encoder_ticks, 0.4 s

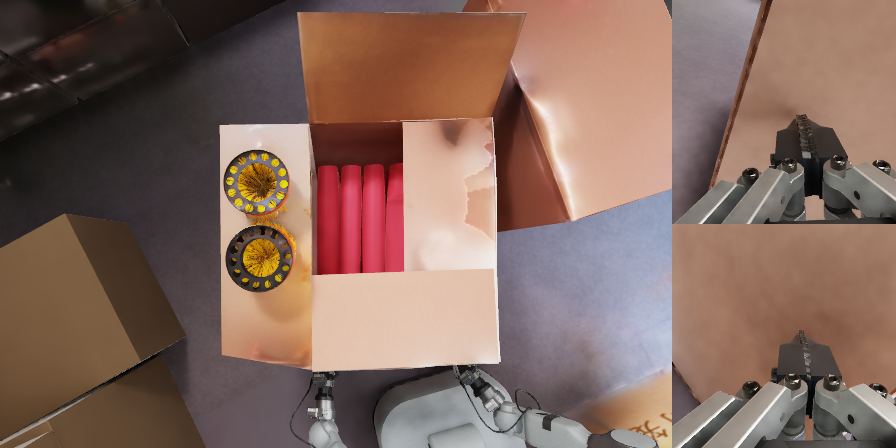R joints -60 62 -53 62 11 27 47, 296 -44 395, 85 37 -37, 49 -81 31, 0. L joints 66 -64 -20 -35 -53 -25 45, 404 378 386, 89 -27 -37, -11 -91 40, 0. Camera 723 268 1794, 8 -2 -100, -24 -97 0
1363,2758,1445,2755,2179,2358,2584,0,2803,1316,1823,1654,1450,1764,2558,0

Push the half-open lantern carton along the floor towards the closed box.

1363,2758,1445,2755,2179,2358,2584,0,2804,1325,1820,1614,1453,1778,2538,0
